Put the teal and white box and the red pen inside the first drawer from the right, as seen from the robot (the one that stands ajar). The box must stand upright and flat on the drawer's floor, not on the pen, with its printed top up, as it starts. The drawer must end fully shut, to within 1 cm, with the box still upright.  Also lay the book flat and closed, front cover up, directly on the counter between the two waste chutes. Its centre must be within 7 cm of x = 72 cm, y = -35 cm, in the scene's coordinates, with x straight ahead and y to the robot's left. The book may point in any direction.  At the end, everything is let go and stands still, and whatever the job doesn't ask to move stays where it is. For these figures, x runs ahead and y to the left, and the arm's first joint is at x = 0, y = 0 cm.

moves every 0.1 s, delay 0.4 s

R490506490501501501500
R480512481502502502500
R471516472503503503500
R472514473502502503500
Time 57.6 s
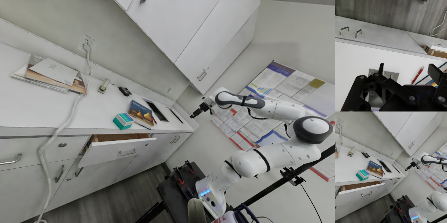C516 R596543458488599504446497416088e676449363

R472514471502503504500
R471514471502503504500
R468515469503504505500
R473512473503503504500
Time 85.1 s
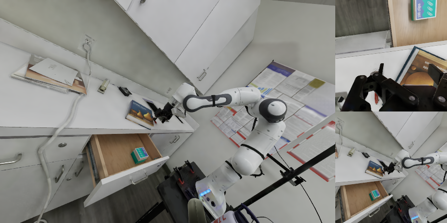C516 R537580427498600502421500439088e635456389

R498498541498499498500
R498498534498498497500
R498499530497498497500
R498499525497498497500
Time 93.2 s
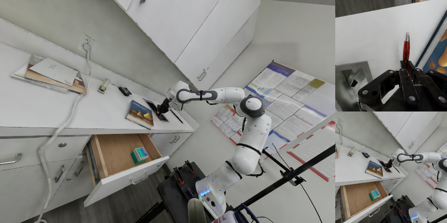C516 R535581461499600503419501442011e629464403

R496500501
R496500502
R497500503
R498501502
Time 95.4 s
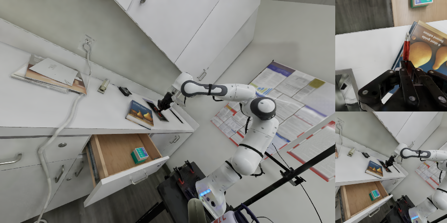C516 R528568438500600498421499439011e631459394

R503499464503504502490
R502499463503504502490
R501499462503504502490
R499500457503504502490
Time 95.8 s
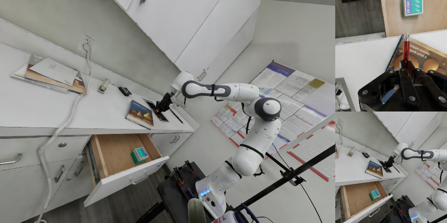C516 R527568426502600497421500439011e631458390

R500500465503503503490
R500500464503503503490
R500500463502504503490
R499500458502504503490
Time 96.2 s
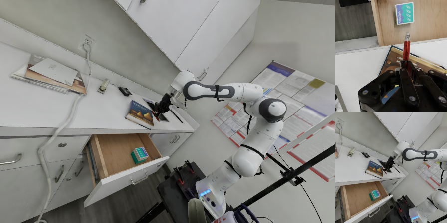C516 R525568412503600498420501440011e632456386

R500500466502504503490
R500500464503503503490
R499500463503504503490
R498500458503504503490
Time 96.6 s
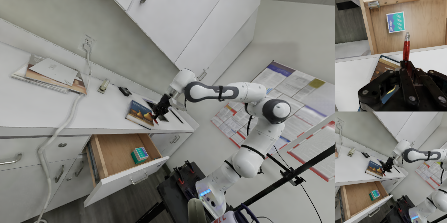C516 R523568402502600497420500439011e631456384

R499500467503503503490
R499501466503503503490
R498501465503503503490
R497502460503504503490
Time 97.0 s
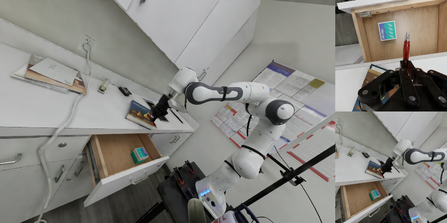C516 R521568390502600497420500440011e631456381

R497502469503503503490
R496510469503503503490
R494518470503503503490
R492526466503503502490
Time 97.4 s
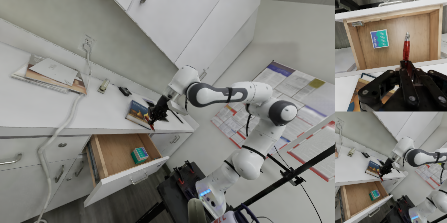C516 R520567378502600497420500440011e630456379

R493523475503503502490
R493531483503503502490
R492538492502502503490
R491546496502502503490
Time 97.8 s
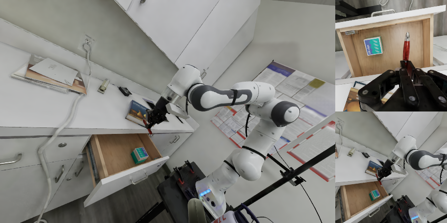C516 R519569368502600497420500441011e628456377

R493540498502502503490
R495543500502502503490
R496544501502502503490
R496548502503502503490
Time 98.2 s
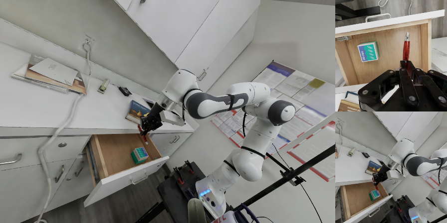C516 R518577361503600498419501441011e623459378

R497539501503502503490
R497541501502502503490
R497543501502502503490
R496547502503502503490
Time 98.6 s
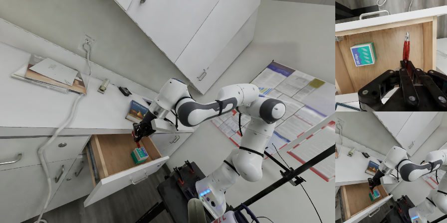C516 R517589361503600498419501441011e617463380

R497538501503502503490
R496540499502502503490
R494541499502502503490
R493544500502502503490
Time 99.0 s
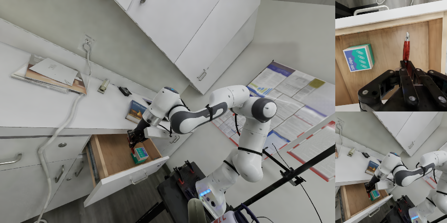C516 R516602362503600498419501441011e610469382

R493538500502501503490
R493535499502501503490
R493530499502501504490
R493527499502501504490
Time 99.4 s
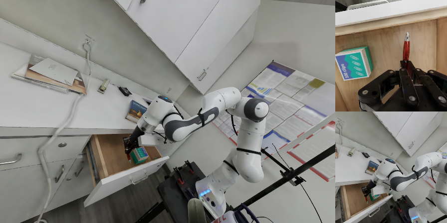C516 R517612362503600498419501442011e606473383

R494523498502501503490
R495520498502501503490
R494516499503502503490
R495514499503502504490
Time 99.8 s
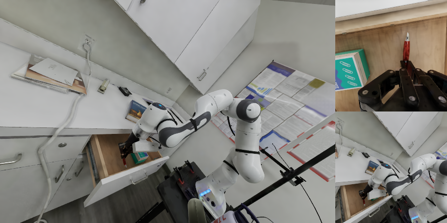C516 R517623363503600498419501441011e601479383

R495513499503501504490
R496512499502501503490
R496512499502501503490
R495510499502501503490
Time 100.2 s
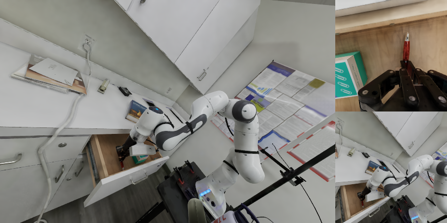C516 R516628363503600498419501442011e598483383

R495507499502501504490
R496505499502501504490
R496503499502501503490
R497502499502501503490
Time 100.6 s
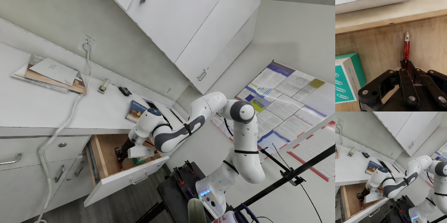C516 R516631363503600498419501442011e597484383

R497502499502501503490
R498502499502501503490
R500502499
hold
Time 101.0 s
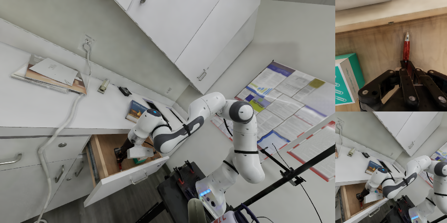C516 R516632363502600498419501442011e596485383

R503500500
R503499501
R503499501
R503499501
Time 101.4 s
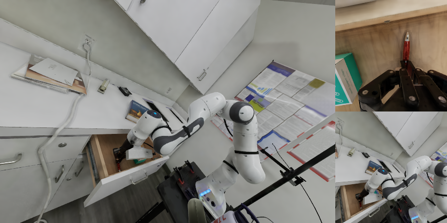C516 R515632362500600500418500443011e596485381

R503499501
R503499501500500499520
R503499501500500499520
R503499501500500499520
R501498501500500500511
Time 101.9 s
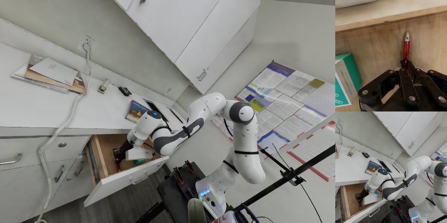C516 R515633362500600500418500443011e595485381

R500497501
R499497501
R499497501
R500498500
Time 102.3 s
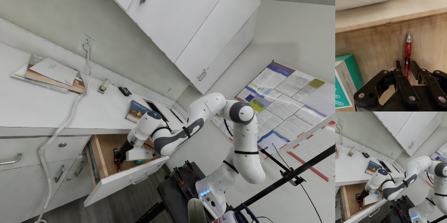C516 R515633362500600500418500443030e596485381

hold
hold
hold
hold
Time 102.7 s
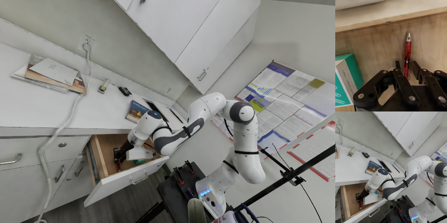C516 R515632363500600500418500443030e596485381

R499475499501496501500
R499451499503492502500
R500429499504488503500
R505416501505486502500
R521419493508487503500
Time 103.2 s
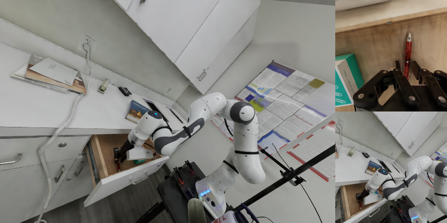C516 R515632363500600500418500443030e598483381

R535428484509488505500
R547453476509491505500
R551474473509494505500
R549488471508498506500
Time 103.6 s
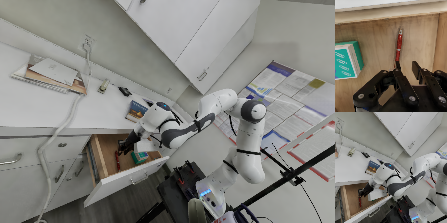C516 R512611361493600504425497434030e606473378

R536495478506499506500
R533497479505500506500
R531497478506500507500
R533496474506500508500
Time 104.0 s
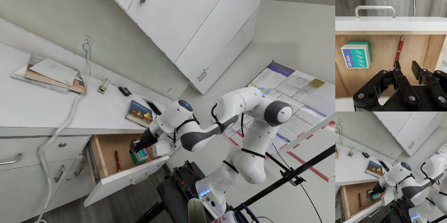C516 R523599354488599511430500429030e618462373

R527496477505500507500
R526500476505500508500
R526505477507501509500
R527510476508501510500
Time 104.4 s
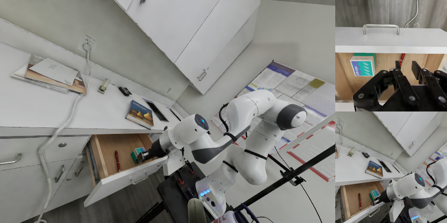C516 R536600346482597519430501428030e625457367

R517522484508501510500
R505532494509501510500
R494538502509501509500
R481538510507501506500
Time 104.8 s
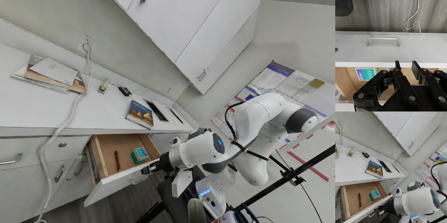C516 R545602338475594525430500428030e628456362

R470534514505501504500
R460523518503501503500
R456515520502500502500
R453509523
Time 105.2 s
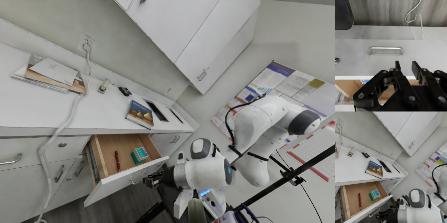C516 R550610338466589532430500428030e624458359

R452507525
R457506522
R452505527
R449505530
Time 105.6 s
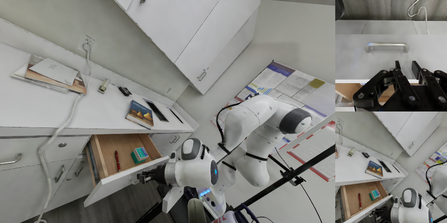C516 R543614345465587535429500429030e618462359

R447505533
R444505535
R443505536
R443505536
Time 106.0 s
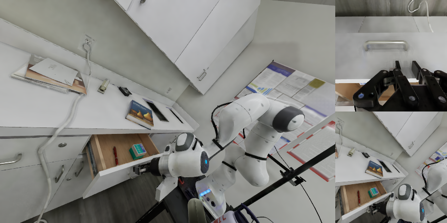C516 R536614351465587535429499430030e615464362

R443505536
R443505536
R445505533
R454505525
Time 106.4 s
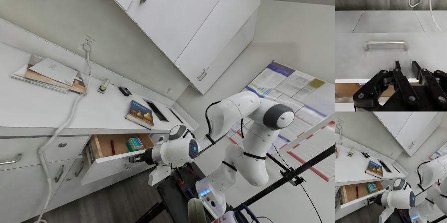C516 R526614361465587534429499430030e611467366

R458505521
R463505517
R466505515
R468505513
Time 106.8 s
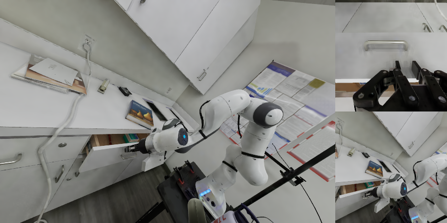C516 R516614371465587535429500430030e607470370

R469506512
R471506511
R472506510
R474505510
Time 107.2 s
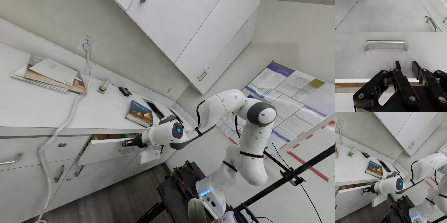C516 R510614377465587535429500430030e605472372

R474505509
R475505509
R477505507
R479505505
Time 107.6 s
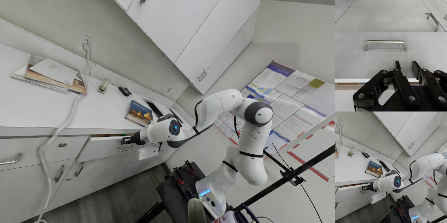C516 R507614379465587535429500430030e604474373

R480505504
R482505503
R483505503
R487503503
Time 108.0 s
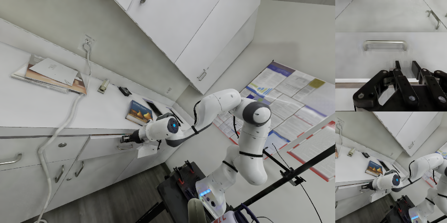C516 R505614381465587535429500430030e603475374

R491502502
R495500501
R496498502
R497497502
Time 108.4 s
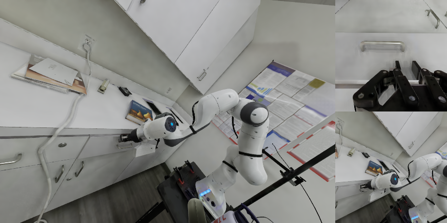C516 R502615381465587534430500429030e601476374

R497497502
R497497502
R497497502
R497497502
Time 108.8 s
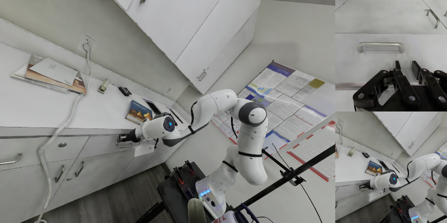C516 R501616381465587534430500428030e600477374

R497497502
R497497502
R497497502
R507490494501500501540
R518483486501500501540
R529477479501501501540
R532478478501501500540
R536474481499508500537
R537471486497515500528
R534465492496522501519
